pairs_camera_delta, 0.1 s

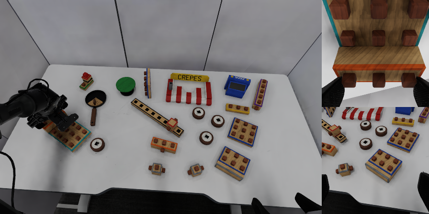R 260 210 424, -15 -39 91, 99 -4 15, 99. L -414 33 719, -42 27 87, -56 68 -48, 77. Camera 695, 0 -56 -83

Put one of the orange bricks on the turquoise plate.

R: position x=+0 y=+0 z=+0 | L: position x=-5 y=+1 z=+8 rotation rx=+0.9 ry=-0.4 rz=-0.7 grip=-40
